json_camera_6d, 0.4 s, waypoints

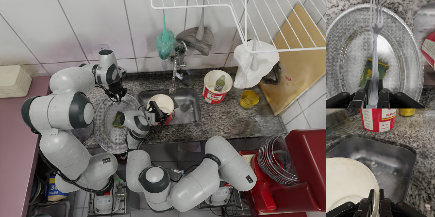R 26 47 1337, 73 -3 69, 46 77 -45, 13. L -281 -57 1256, 2 64 77, 99 -10 6, 17. Camera 1358, -1 -48 -87
{"right": {"position": [0.026, 0.047, 1.337], "rotation": [0.513, -0.637, -0.575, 0.455, 0.770, -0.447], "gripper": 0.013}, "left": {"position": [-0.281, -0.057, 1.256], "rotation": [-0.110, -0.761, 0.640, 0.994, -0.096, 0.057], "gripper": 0.017}}

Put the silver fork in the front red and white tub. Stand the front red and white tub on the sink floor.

{"right": {"position": [0.013, 0.040, 1.344], "rotation": [0.545, -0.615, -0.570, 0.466, 0.787, -0.404], "gripper": 0.040}, "left": {"position": [-0.281, -0.057, 1.256], "rotation": [-0.110, -0.761, 0.640, 0.994, -0.096, 0.057], "gripper": 0.000}}
